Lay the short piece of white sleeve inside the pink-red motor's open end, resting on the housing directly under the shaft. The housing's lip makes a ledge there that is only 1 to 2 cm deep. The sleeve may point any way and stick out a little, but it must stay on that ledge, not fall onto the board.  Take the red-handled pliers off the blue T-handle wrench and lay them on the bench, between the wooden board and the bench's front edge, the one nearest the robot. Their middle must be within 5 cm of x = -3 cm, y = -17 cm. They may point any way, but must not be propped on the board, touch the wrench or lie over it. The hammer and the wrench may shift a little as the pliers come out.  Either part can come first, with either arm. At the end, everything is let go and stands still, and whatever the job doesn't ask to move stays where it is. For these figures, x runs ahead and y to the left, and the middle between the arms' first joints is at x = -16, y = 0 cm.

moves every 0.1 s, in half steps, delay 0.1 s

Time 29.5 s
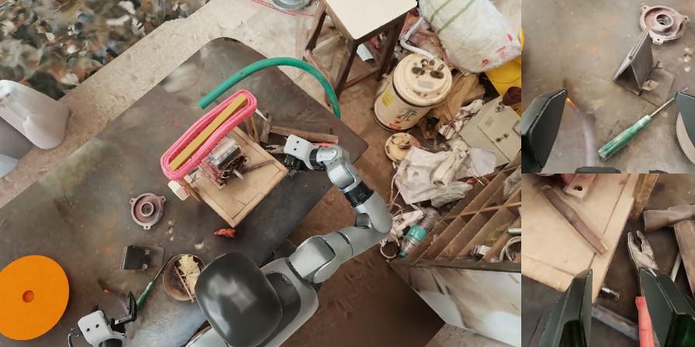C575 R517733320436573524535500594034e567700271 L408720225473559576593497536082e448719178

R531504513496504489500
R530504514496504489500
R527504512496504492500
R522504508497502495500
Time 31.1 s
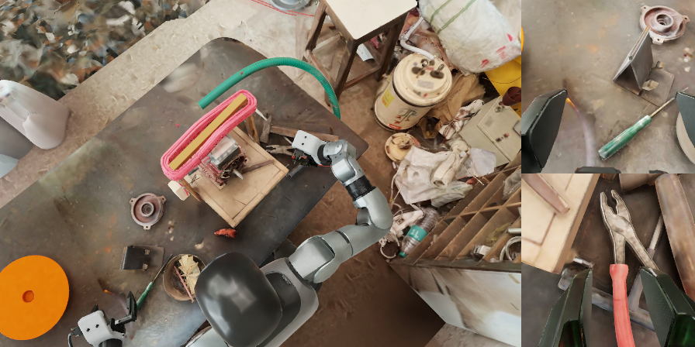C575 R525740324444579524539500592034e566699272 L408720225473559576593497536082e448719178

R502506501
R502506501
R502506501
R503508500
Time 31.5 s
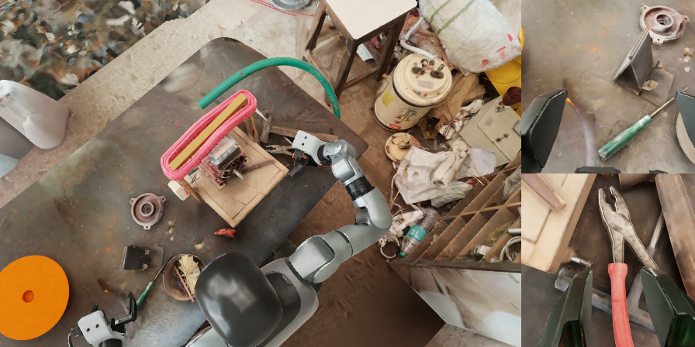C575 R526741324444579524539500592034e566699272 L408720225473559576593497536082e448719178

R503508500
R502506501
hold
hold
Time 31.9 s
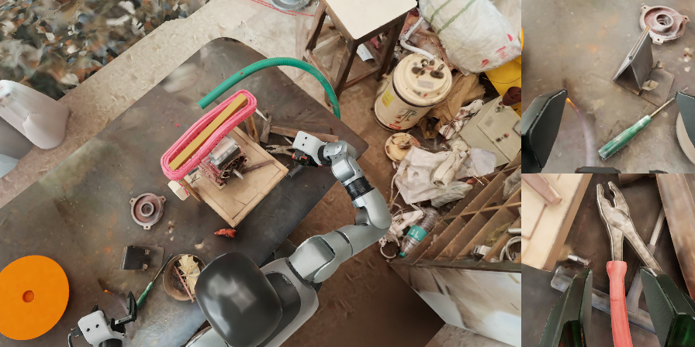C575 R526742325444579524539500592034e566700272 L408720225473559576593497536082e448719178

hold
hold
R498502499
R499504502
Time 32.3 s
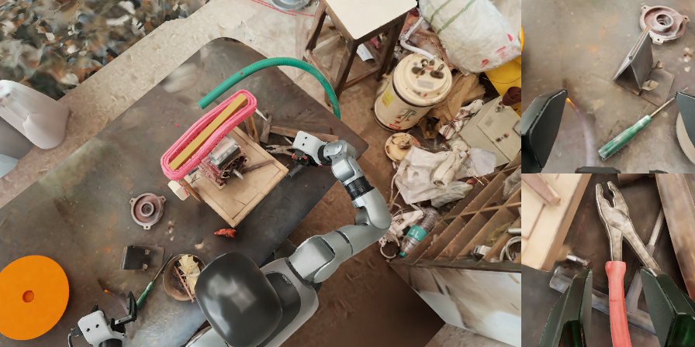C575 R526743325444579524539500592034e566700272 L408720225473559576593497536082e448719178

R499508502500498500500
R499508502
R497508500
R497508500
